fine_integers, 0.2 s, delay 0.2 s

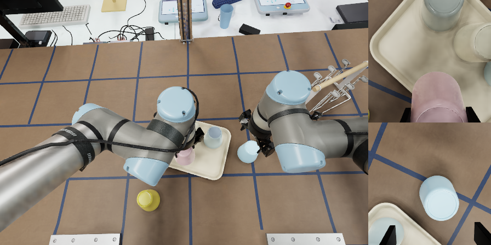R 405 -220 138, 0 -1 -100, -89 -45 1, 88. L 379 10 138, 0 1 -100, 45 -89 -1, 61. Camera 181 -22 795, 42 4 -91, -2 -100 -5
40544,-21957,13846,26732,-16387,-5,8775,37890,981,13802,-30489,-7328,-36,6094

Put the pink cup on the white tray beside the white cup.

40220,-22743,13426,26748,-16402,4,8736,38711,905,13193,-30503,-7334,-62,2114
